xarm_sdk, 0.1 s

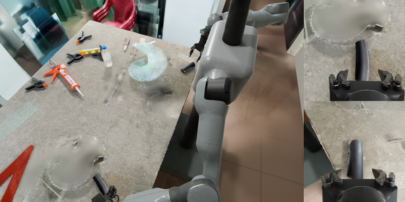R 162 -435 83, 19 34 -92, 87 -49 0, 76. L 333 650 77, 43 -26 -86, -50 -86 0, 75. Camera 67 662 1097, 20 -50 -84, -93 -38 0
right.set_servo_cartesian([161.8, -435.2, 83.2, 179.8, -23.3, 60.9])
right.set_gripper_position(724)
left.set_servo_cartesian([332.7, 650.3, 76.6, 179.8, -30.2, -30.1])
left.set_gripper_position(712)

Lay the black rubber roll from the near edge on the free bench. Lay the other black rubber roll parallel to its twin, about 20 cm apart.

right.set_servo_cartesian([168.0, -423.7, 74.3, 179.8, -23.5, 61.1])
left.set_servo_cartesian([342.6, 644.7, 67.8, 180.1, -29.9, -30.6])
left.set_gripper_position(701)
